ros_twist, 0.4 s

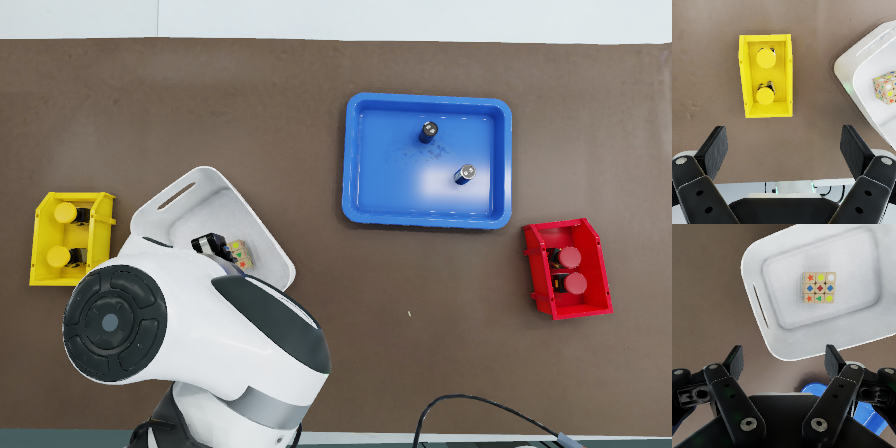R 412 122 261, 1 0 -100, 93 36 1, 76. L 519 464 344, 0 -3 -100, -3 -100 3, 88. Camera 434 -12 868, 11 0 -99, 0 -100 0

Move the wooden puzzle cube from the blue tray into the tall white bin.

right_twist: {linear: {x: 0.000, y: 0.000, z: -0.001}, angular: {x: 0.00, y: 0.00, z: 0.00}}
right_gripper: {position: 0.076}
left_twist: {linear: {x: 0.000, y: 0.000, z: 0.000}, angular: {x: 0.00, y: 0.00, z: 0.00}}
left_gripper: {position: 0.088}
